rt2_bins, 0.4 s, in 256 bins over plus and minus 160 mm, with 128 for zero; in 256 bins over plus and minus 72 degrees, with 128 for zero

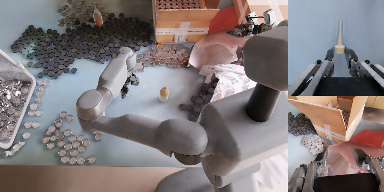R 525 -314 281, 77 23 -60, 28 -96 0, 60. L 507 286 30, 1 10 -99, -99 14 0, 23. Camera -226 450 1243, 48 -19 -85, -36 -93 0

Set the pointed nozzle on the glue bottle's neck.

0 102 159 137 116 133 141 121 125 118 151 110 123 135 255
